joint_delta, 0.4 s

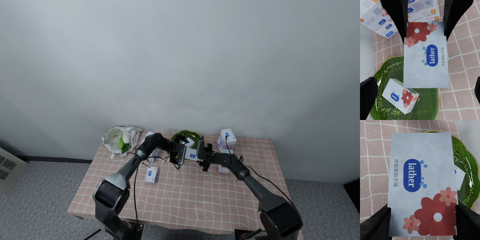R joints 25 92 -64 30 30 -82, 359 -58 184, 43 48 -76, 90 -17 40, 54. L joints -20 100 -84 -41 56 104, 356 29 232, 21 -62 -75, -90 18 -41, 99. Camera -43 29 962, 65 4 -76, 7 -100 1

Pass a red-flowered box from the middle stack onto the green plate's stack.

R500497501503498497459 L494509506494483506501
